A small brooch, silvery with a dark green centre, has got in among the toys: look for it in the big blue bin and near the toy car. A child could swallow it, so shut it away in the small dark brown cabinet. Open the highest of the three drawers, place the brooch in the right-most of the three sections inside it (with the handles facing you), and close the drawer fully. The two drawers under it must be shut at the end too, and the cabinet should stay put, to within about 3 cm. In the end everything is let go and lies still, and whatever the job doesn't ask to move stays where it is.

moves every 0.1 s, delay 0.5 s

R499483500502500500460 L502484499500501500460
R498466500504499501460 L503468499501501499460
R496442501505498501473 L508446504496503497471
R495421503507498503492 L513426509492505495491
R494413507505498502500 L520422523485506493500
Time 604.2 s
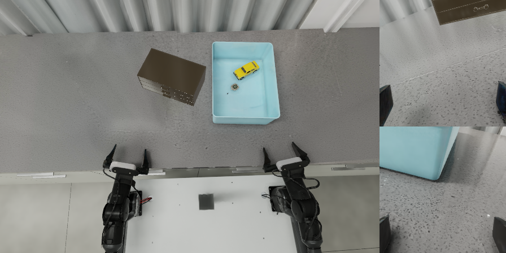C572 R581697296488535593597485518100 L446696293504528596594531487099

R493413510502498502500 L525428535479506492500
R490416520497497501500 L529442548477506493500
R486419528494496501500 L532452555476505493500
R481432544488495501500 L532465555479504494500
R477444556484495501500 L531474553481504495500
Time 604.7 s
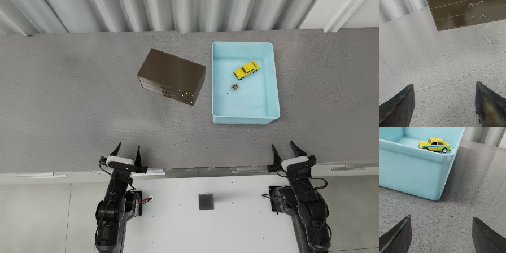C572 R579682295485533593597486521058 L448684294508537592594527481057

R473468567480496500500 L529482544485503495500
R471486572479497500500 L528485537488503495500
R470506571479498498500 L524487527491502495500
R470517568479498497500 L520484520494502496500
R471529563480498496500 L514483509498501496500
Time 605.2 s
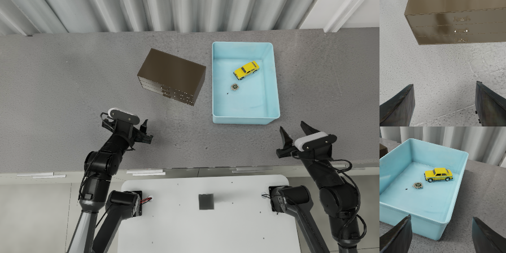C572 R574653304481544588596488527058 L458667314517566573594512468057

R472533557481499496500 L510481501501501496500
R473535548484499496500 L507479496503500496500
R476535541485499496500 L506478496504501496500
R480530531489499496500 L506478496504501496500
R484525525491500497500 L506478496504501496500
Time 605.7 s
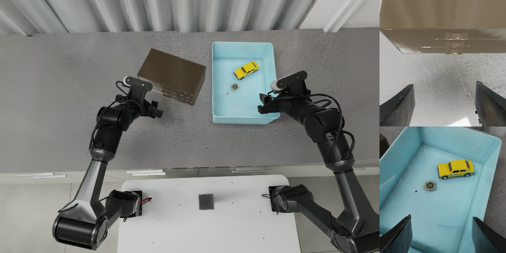C572 R561656332479573564594497535058 L465670329519580557593503464057

R488516517494500498500 L505478496504501497500
R491508512496500498500 L505478496504501497500
R495495506 L505478496504501497500
R498485502 L505478496504501497500
R501479499504500500500 L505478496504501497500
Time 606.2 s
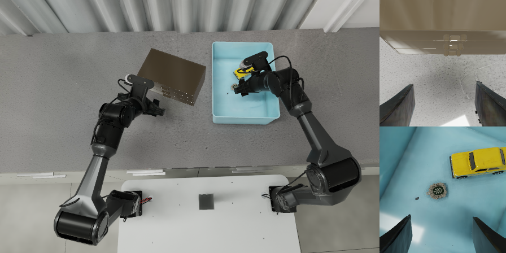C572 R550678350484590540593500537058 L466671330520581556593502464057

R502477498505500500500 L505478496504501497500
R502478498505500500500 L505481495503501497500
R502478498504500500500 L503487495502500498500
R502478498504500500500 L502492497
R502478498504500501500 L501495498
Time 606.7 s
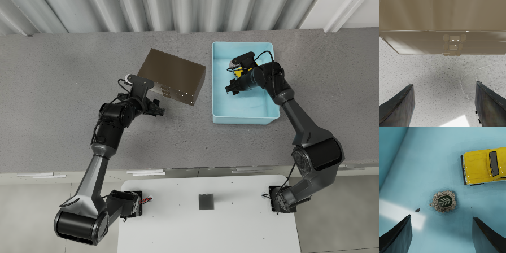C572 R546688354486594532592501538058 L466671330520581556593502464057

R502478498505500501500 L500495499
R502478497505500500500 L500496499
R502479497504500500500 L500495499
R502479498504500501500 L500496499
R502478498505500501500 L500496499
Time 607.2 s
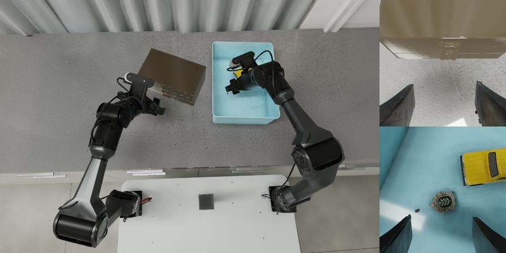C572 R546688354486594532592501538058 L467667330521579557593501464057

R502478497505500500500 L500496499
R502478498504500500500 L500496499
R501479498504500501500 L499496499
R502478498505500501500 L499496499
R502478497505500500500 L499497499
R502479497504500500500 L499498499
R502479498504500501500 L499498500
R502478498505500501500
R502478497505500501500
R501478497504500501500
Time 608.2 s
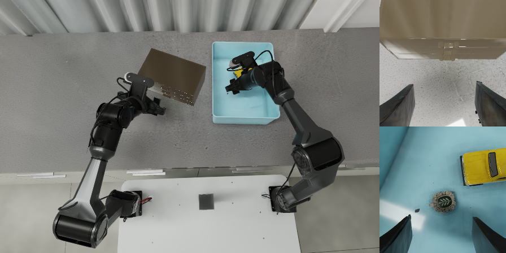C572 R546688354486594532592501538058 L468666329522579558593500464057

R501479497504500501500
R502479498505500500500
R500483503505505500500 L503508506498500501500
R499488509504510501500 L507517512495501502500
R498494515505514501500 L513530519491501504500
R497497519506516500500 L516540525489502505500
R498496514506512500500 L516540527490502505500
R500493510507507501500 L515536527491501504500
R501485505507502501500 L512525524495501503500
R502481503507501501500 L510516521
R503479501506500500500 L505507513
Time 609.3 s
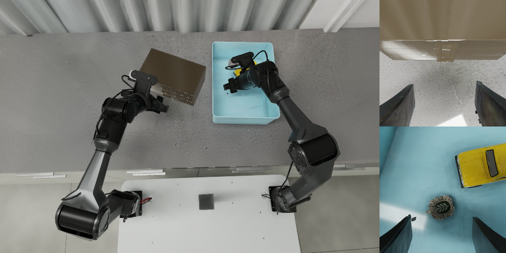C572 R546692357491595531596500528058 L470671333521582553593500463057

R504478501506500500500 L502502506
R504478501505500500500 L500499502
R504478501505500500500
R504478501505500500500
R504478501506500500500
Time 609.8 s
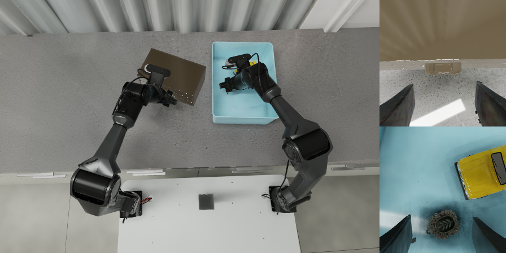C572 R544697359493594533598500521058 L475684342518589542592499462057

R504477501506500500500
R503479500505500500500
R503481500505500500500
R503481500505500500500
R503481500505500500500
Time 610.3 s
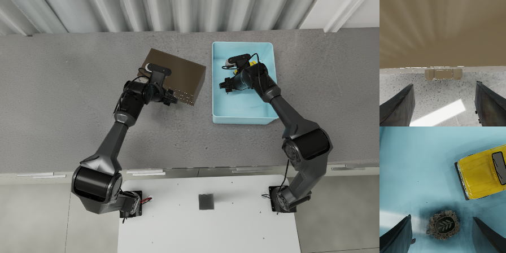C572 R544697359493594533598500521058 L475684343518589543592500461057

R503482500504500500500
R502482500504500500500
R502485500503500500500
R502488500
R502488500
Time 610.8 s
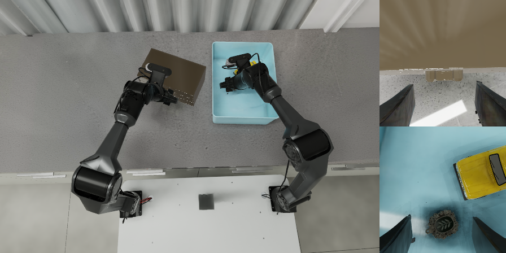C572 R544696359493594534598500521058 L475684343518588543592500461057

R502488500
R502488500
R502488500
R501490500
R501493500
R501496501
R500497501
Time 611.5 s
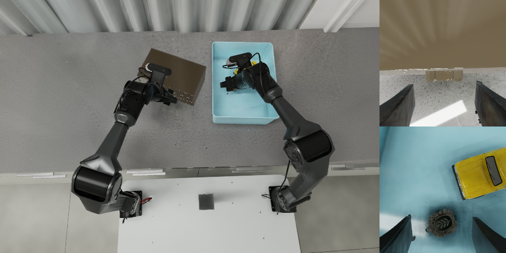C572 R544695360493593535598499521058 L475684343518588543592500461056

R500497501
R500498500
hold
hold
R500501501 L501502502
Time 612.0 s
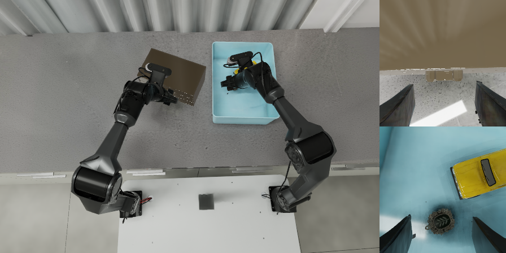C572 R545693360493593537598499521058 L475684343518588543592500461056

R500504501 L502503504
R500505501 L502503504
R500508501 L503503505
R500511502 L503504507
R500511502 L503504507
R500512502 L503503508
R500513501 L503502509
R500513501 L503502508
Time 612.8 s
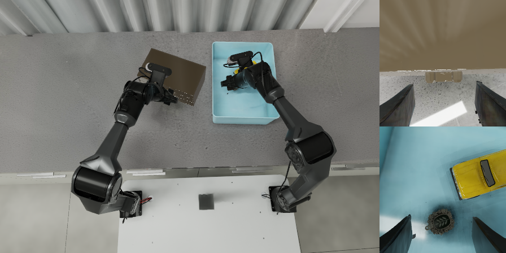C572 R545692360493593537598499521058 L476684343518588544592500461056

R500514501 L502502506
R500514502 L501502504
R500513502 L501501503
R500514502 L501501503
R500515501 L501501503
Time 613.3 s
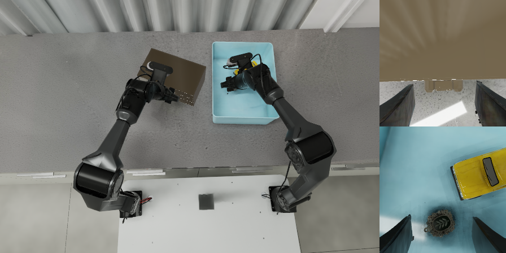C572 R545695360493593537598499521058 L477685345518588544592500461056

R500514501 L501501503
R500514501 L501501503
R500514501 L501501503
R500513501 L501501502
R500514501
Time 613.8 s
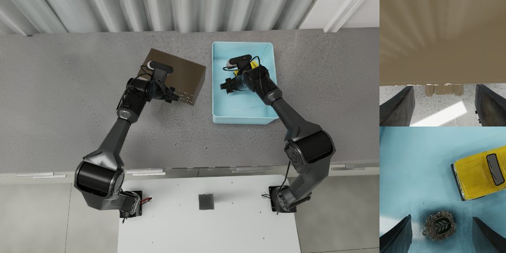C572 R545697360493593537598499521058 L477685346518588544592500461056

R500514501
R500514501
R500514501
R500515501
R500500500500500500500
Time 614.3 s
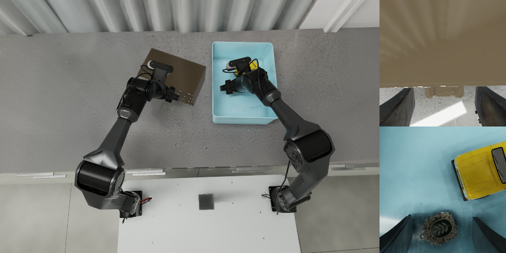C572 R545700360493593537598499521058 L477685346518588544592500462056

R500500500
hold
hold
hold
hold
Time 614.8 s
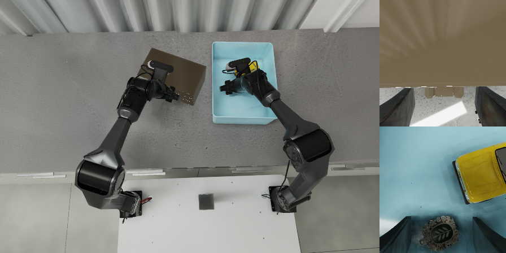C572 R545702360492592539598499521058 L477685347518588544592500462056

R500502500500500500462 L500499500500500500469
R500502500500500500462 L500499500500500500469
R500501500500500500476 L499499500500500500483
R500502501500500500489 L499499499500500500493
R500502500500500500489 L499499500500500500493
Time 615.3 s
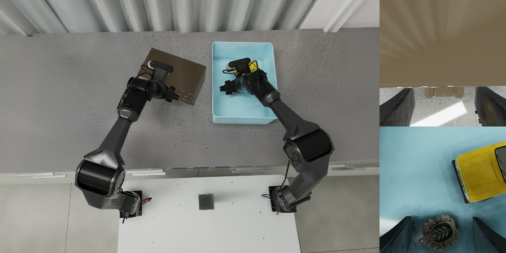C572 R545702360493592538598499521058 L477685347518588543592500462056

R500502500500500500489 L500499500500500500493
R499485500 L497499493
R497469499501499500490 L494499486
R487451494502493501490 L489500477
R477439489503487503490 L486500470
R467434483504481504490 L485500467
R460435479504478504490 L484500466
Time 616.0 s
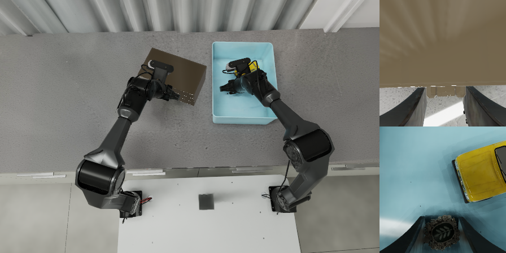C572 R545702360493592538598499521032 L477685347518588543592500461034

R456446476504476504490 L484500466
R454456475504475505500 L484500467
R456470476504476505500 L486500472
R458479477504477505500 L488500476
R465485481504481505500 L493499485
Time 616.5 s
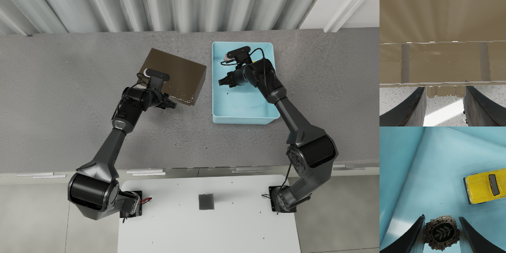C572 R539681358486591540594499533027 L473685338517588544592500462034

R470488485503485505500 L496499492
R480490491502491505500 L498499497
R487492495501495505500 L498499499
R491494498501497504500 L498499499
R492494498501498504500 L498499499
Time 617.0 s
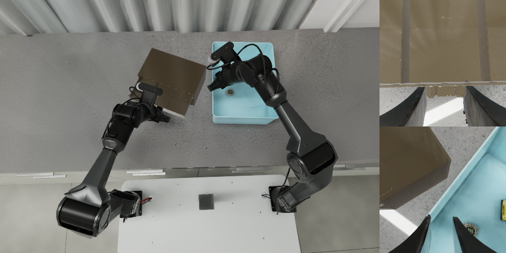C572 R523667349471588538579500561020 L469685326517588544592501462034

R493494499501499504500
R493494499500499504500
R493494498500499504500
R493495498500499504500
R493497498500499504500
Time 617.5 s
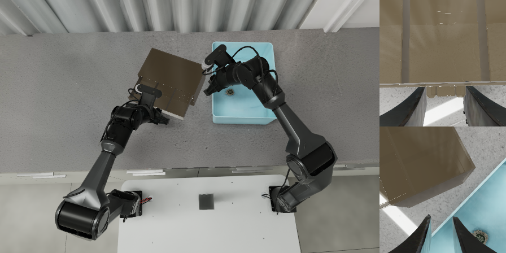C572 R519666347466587536572500569020 L468685325517588543592501462034

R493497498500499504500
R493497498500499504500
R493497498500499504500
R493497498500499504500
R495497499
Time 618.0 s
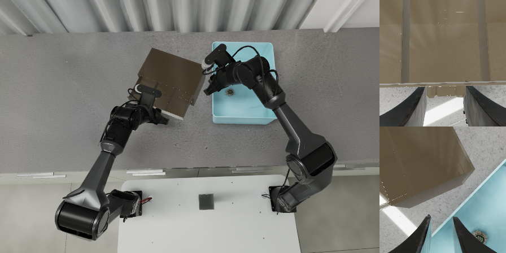C572 R519665347466587536572500569020 L468685325518588543592501461034

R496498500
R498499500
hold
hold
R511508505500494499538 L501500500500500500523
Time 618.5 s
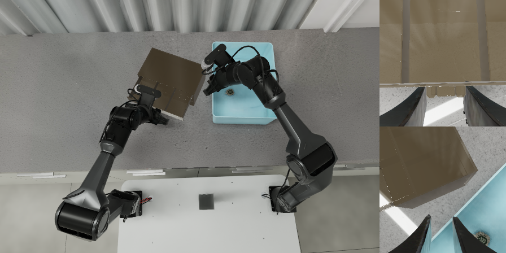C572 R518665346464586535572502570020 L468685324518588543592501461034

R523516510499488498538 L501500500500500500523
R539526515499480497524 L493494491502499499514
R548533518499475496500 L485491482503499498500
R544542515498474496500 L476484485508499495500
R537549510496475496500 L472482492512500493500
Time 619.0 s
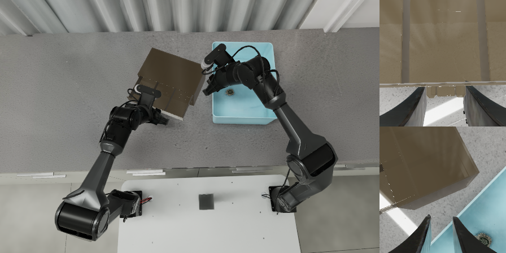C572 R517665346463586535571502570027 L468685324518588543592501461038

R523550503495480497500 L474484500513500493500
R512547499494484499500 L478485505514500492500
R505539496494489500500 L484490507511500493500
R501531496495492501500 L488493507508500493500
R500519496496495501500 L494499506503500495500
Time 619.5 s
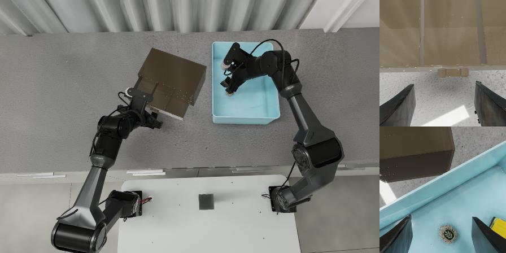C572 R534674353458587526549497587058 L463677321521582553592501461055

R499511495496498502500 L499504504500500496500
R498506495496499502500 L502508502497500496500
R498505494495500502500 L502509502496499496500
R498505494495500502500 L503509502496499496500
R498505494495500502500 L503509502496499496500
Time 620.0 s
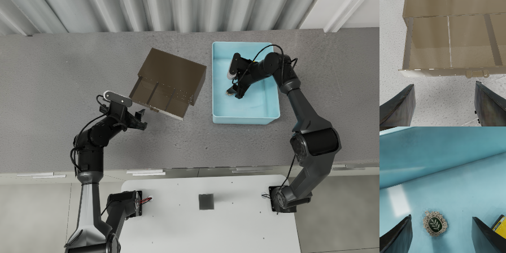C572 R539689355457589516532498595058 L454669322526569568592504461055

R498505494495500502500 L503509502496499496500
R498505494495500502500 L502509502496499496500
R498505494495500502500 L502509502496499496500
R498504494496500502500 L502509502496499496500
R499503494496499502500 L503509502496499496500
R500502495497499501500 L503509502496499496500
R500502496 L502508502496499496500
R500502496 L502508502496499496500
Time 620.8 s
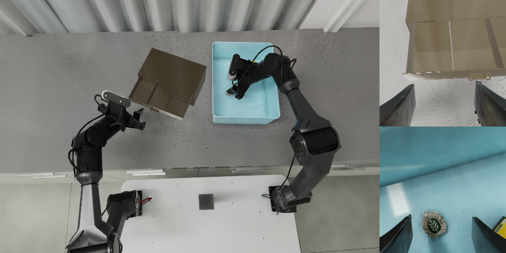C572 R539690355457589516531498595058 L453668322527567569592505460055

R499501496 L502508502496499496500
R499501496 L502508502496499497500
R499501496 L502509502496499497500
R499501496 L502509502496499497500
R499501496 L501509502496499497500
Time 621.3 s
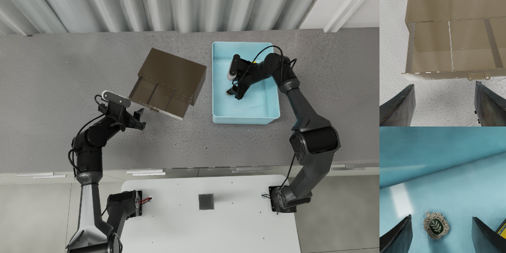C572 R539691354456589514531500595058 L453668322527567569592504460055

R500501497 L501509502496499497500
R500501497 L501509502496499497500
L501509502496499497500
L501509502496499497500
L501507501497499497500
L502506501497499497500
L502506501497499498500
L501505501498499498500
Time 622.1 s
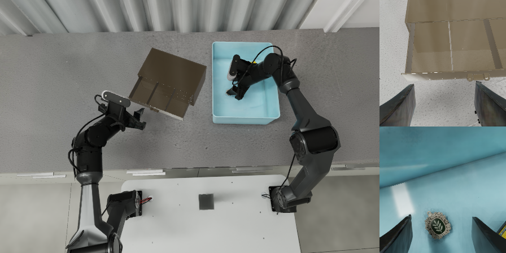C572 R539691354456589513531501595058 L454668322527567569592503460055

L500505502498499498500
R500502499 L500505502
R499505499 L501505502
R499506499 L501505502
R499506499 L501505502
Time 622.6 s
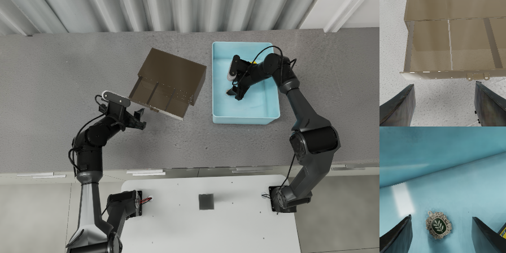C572 R539691354456589513531501595058 L454669322528568568592502461055

R499506500 L500505502
R498505502 L500505502
R498505503 L500505502
R498505503 L501505502
R498505503 L501505501
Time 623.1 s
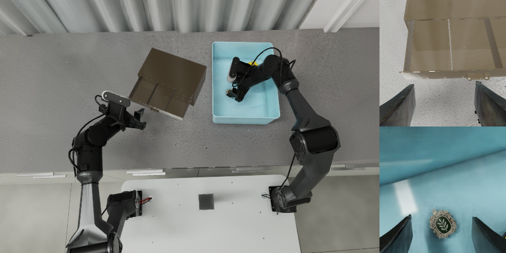C572 R539693352456589511530504595058 L454669322528568568592502461055

R498505503 L501505502
R498506503 L500505502
R498506503 L500505502
R498507503 L501505502
R498508503 L501505502
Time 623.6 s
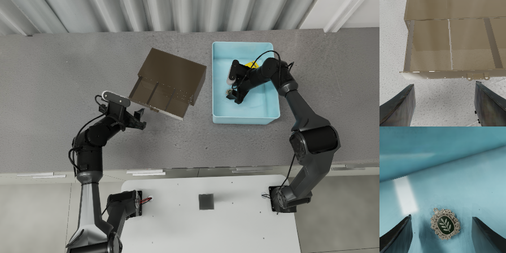C572 R539696352456589511530504595058 L454669322528568568592502461055

R498508503 L501504502
R498509503 L500504502
R498510503 L500504502
R498509503 L501504502
R498509503 L501504502
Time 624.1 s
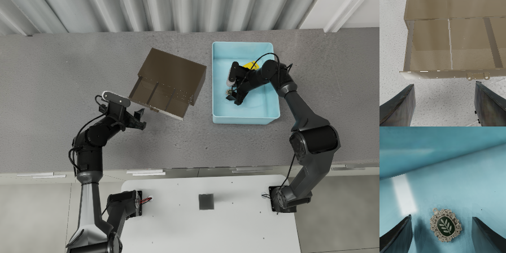C572 R539698351455589511530503595058 L454669322528568568592502461055

R498509502 L501504502
R500500500 L500504502
R500500500 L501504502
L501505502
L501505502
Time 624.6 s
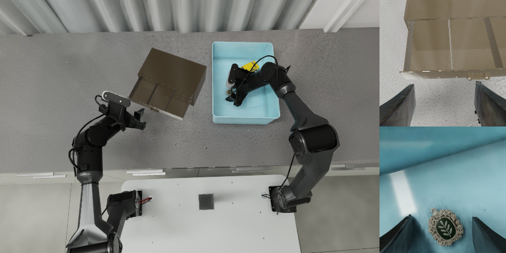C572 R539701352455589512530503595058 L454669322528568568592502461055

R500501500500500500462 L500504502
R500501500500500500462 L500504502
R500501500500500500476 L501505502
R500501500500500500489 L501504501
R500501500500500500489 L501504502
